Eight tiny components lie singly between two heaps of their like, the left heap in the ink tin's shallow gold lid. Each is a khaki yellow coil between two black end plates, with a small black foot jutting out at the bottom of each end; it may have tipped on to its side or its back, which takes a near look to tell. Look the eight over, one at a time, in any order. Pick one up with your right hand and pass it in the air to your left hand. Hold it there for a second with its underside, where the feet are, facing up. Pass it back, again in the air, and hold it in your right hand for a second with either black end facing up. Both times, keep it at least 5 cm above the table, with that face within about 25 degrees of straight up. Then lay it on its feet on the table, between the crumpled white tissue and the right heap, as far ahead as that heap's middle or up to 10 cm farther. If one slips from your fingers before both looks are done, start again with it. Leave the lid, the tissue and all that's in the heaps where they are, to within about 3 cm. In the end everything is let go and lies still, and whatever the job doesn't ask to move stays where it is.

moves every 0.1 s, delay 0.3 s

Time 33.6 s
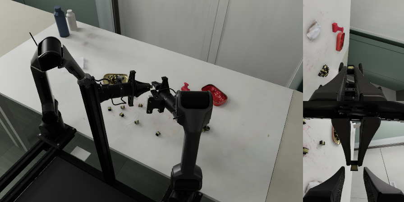C546 R501693459452521585506404527021 L495694456590519540507405529012

hold
hold
R500500500500500500504 L499500500500500499522
L499499500500500499522
L494499498500500499513
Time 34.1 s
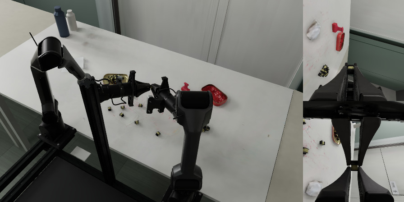C546 R501693459452521585506404527012 L495694456590518540507405529012

L489499496
L478497491
L469492487500501500500
R500499500498501505500 L476492489
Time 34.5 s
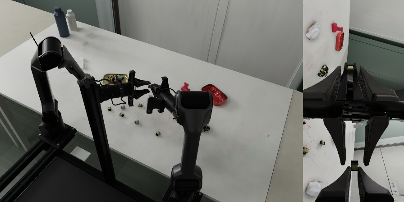C546 R501693459452521585506404527012 L494695456590518540506405529033

R500498500496502509500 L487494494
R500497500491505522500 L495497497
R501496500486507533500 L498498498
R502495500481508544500 L498499498
